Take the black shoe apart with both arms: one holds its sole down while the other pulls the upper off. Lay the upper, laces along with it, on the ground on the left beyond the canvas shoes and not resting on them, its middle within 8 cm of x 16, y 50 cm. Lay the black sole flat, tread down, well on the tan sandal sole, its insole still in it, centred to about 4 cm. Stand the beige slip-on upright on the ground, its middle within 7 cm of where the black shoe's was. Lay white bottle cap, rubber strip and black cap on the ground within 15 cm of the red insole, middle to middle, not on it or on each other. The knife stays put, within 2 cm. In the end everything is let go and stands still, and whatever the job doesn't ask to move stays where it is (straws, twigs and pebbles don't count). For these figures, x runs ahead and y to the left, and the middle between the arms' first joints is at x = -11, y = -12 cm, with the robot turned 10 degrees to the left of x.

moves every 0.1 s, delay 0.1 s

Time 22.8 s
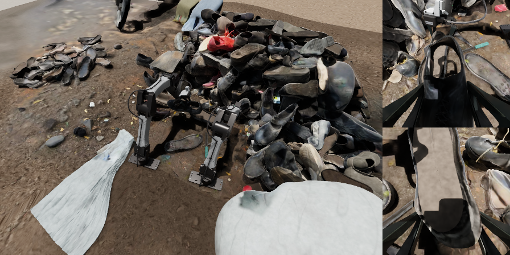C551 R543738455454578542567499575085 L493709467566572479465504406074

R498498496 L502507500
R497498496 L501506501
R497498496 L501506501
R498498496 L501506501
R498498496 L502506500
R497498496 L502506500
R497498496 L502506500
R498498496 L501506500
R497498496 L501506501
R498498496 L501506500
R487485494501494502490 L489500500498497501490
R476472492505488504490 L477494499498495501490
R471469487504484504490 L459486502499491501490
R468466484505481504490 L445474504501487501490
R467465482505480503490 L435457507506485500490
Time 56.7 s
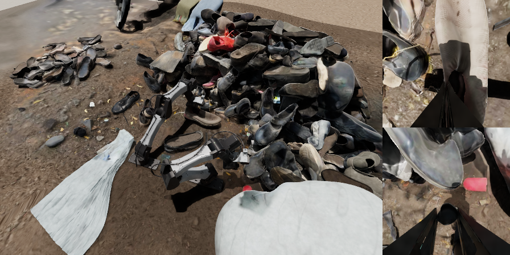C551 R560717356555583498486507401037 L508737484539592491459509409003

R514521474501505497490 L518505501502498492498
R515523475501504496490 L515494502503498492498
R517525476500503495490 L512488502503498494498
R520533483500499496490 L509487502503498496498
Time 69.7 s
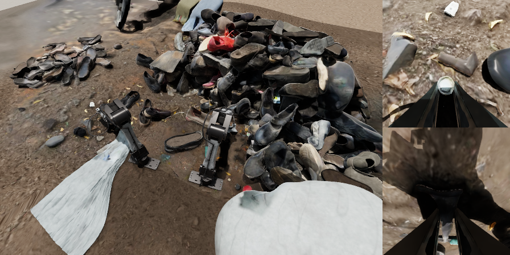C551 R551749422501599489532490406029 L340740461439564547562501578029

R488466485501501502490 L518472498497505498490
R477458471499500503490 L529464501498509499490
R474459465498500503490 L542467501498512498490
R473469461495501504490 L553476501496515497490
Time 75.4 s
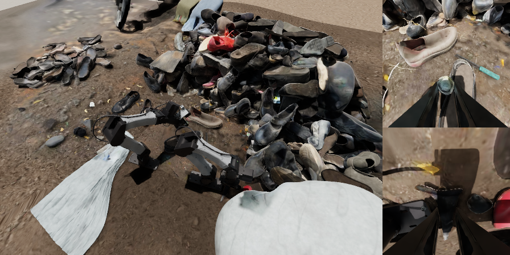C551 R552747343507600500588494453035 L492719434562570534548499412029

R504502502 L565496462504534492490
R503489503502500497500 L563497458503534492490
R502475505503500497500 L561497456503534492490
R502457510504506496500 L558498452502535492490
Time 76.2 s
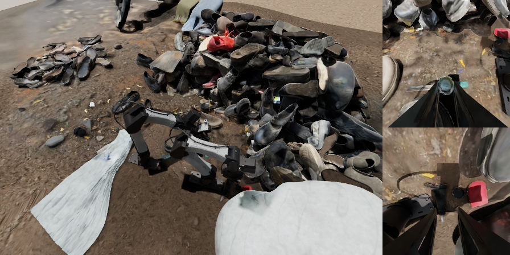C551 R554728346517599499582485444040 L525726407574566489486499401029

R491464524511547493500 L542510441498535496490
R495457516513548488500 L539513440498534497490
R497451509514548484500 L536516440497533498490
R498444503518544479500 L533519441497530499490
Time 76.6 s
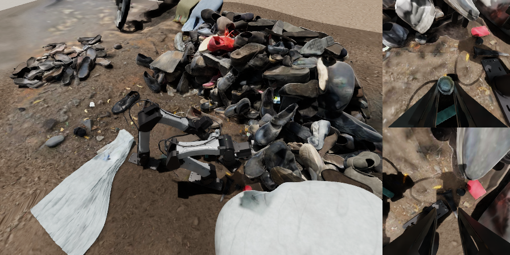C551 R552715354527596502556486419040 L540730391569564466456500410029

R498440500521539475500 L529522443496528500490
R502438497520533472500 L527523445496524502490
R509437496519528469500 L526524447497522502490
R511446496514521473500 L524526449497519503490
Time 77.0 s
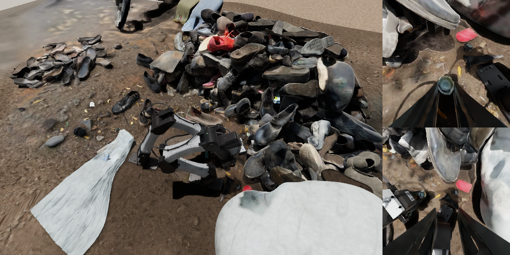C551 R550695353553585503521491403040 L553735375561562450435502424029

R512454493510518476500 L522528451497518504490
R514468495507512482500 L519527461497513502490
R514477496504508485500 L517524471497509501490
R515484497503506488500 L510526480498504502490
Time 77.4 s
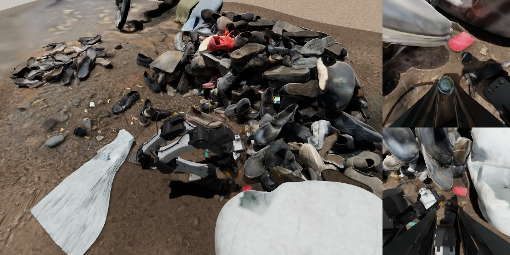C551 R549685352565576502506497400040 L564741363554561442425503433029

R515486498502504489500 L511526485499502501490
R514490500501503492500 L507520489
R513495501501501495500 L506515492
R513495501501501495500 L503509495
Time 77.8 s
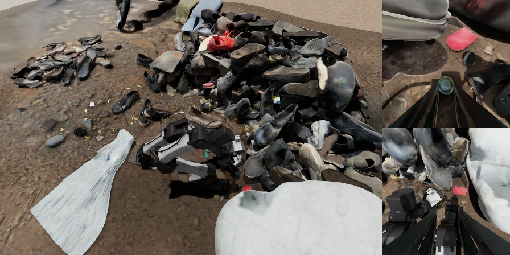C551 R549685352565576501504498400040 L566746359552561441424503435029

R513494499501503494500 L502507497
R513494499501503495500 L497508498498500503490
R513494499501503495500 L494507499498501504490
R513494499501503495500 L494507499498501504490
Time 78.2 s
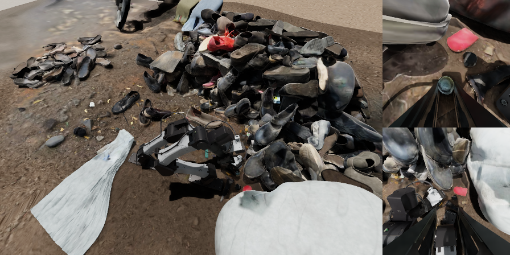C551 R549685352565576502505498400040 L566746359553561441424503435029

R513495499501503495500 L494507498498501504490
R513494500501503495500 L494507496498501504490
R513495500501502495500 L494507496498501504490
R513495500501502495500 L494507497498501504490
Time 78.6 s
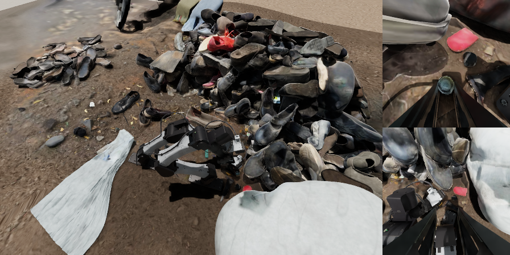C551 R549685352565576502505498400040 L566746359553561441424503435029

R513495499501503495500 L494507497498501504490
R513495499501503495500 L494507497498501504490
R513495499501503495500 L494507497498501504490
R513495499501503495500 L494507497498501504490
R513495499501503495500 L494507497498501504490
R513495499501503495500 L494507497498501504490
R513495500501503495500 L494507497498501504490
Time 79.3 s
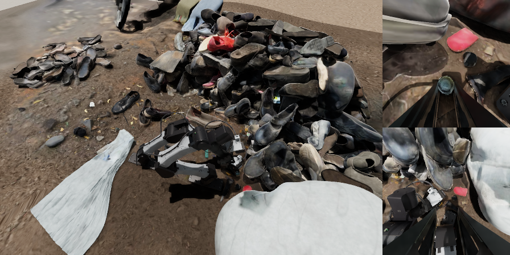C551 R549685352565576502505498400040 L566746359553561441424503435029

R512495500501502495500 L495506497498501504490
R511495501501501495500 L496506497498501503490
R510495501501500496500 L497505498
R510495502501500496500 L498504499
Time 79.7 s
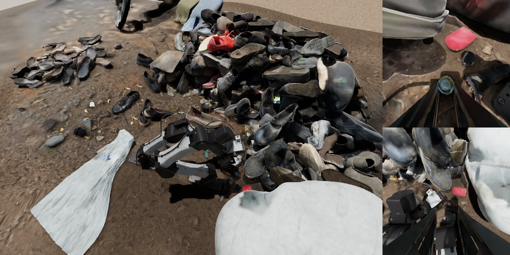C551 R550685351566575500502498400040 L565747359551561440423501436029

R509495503501499496500 L498504499
R509495504501498496500 L499504498
R509495504501498496500 L499505498
R509495504501498496500 L499505499
R509495504501498496500 L499504499
R509495504501498496500 L499504499
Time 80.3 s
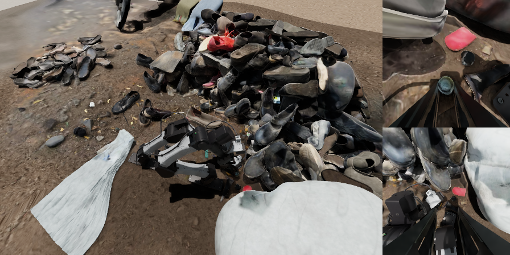C551 R550685351566575500501498400040 L565747359551561440423501436029

R508496504501498497500 L499505499
R506498503 L499504499
R503499503 L499505499
R502500502 L499504498
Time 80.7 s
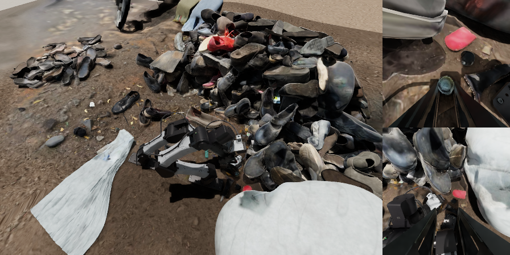C551 R551684351568573500501499400040 L565747359551561440423501436029

R502500503 L499505499
R501500503 L499505499
R501501504 L499505499
R501501504 L499504498
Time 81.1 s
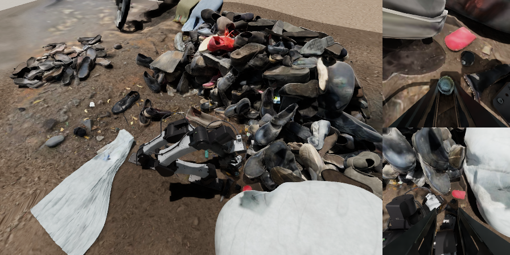C551 R552684351569573499500498400040 L565747359551561440423501436029

R501501504 L499504499
R501500504 L499505499
R501500503 L499505499
R501500503 L499504499
R501500503 L499504499
R501500503 L499504499
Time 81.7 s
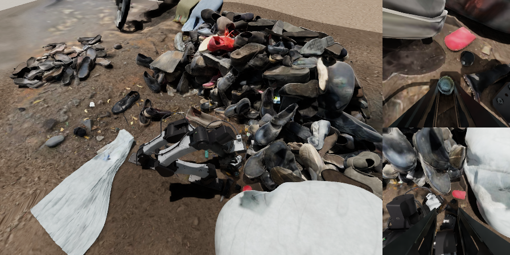C551 R552684351568573499501498400040 L565747359551561440423501436029

R501500503 L499505499499500501517
R501500502 L499504499499500501517
R501500503 L499504500500500501512
R501500503 L500505500
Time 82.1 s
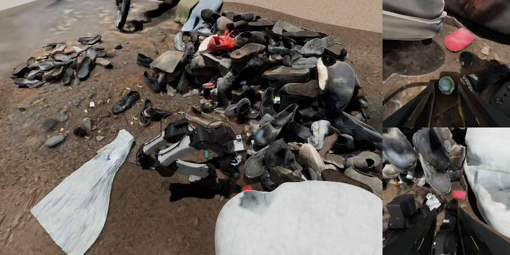C551 R552684351568573499501498400040 L565746358551561439423500436045

R501500503 L500505501
R501500503 L500505501
R501500502 L493499507500500502500
R501500502 L485492511499501503500
R501500503 L478484518499500503500
R501500503 L472477526500498503500
R501500504 L469467536501495500500
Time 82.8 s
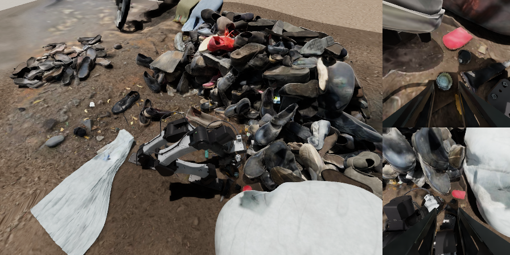C551 R552684351568573499500498400040 L562746360549561438423496436045

R501500504 L471459539502494495500
R501500504 L471455538502494494500
R501500504 L472456536502494494500
R501500503 L476462528502496495500
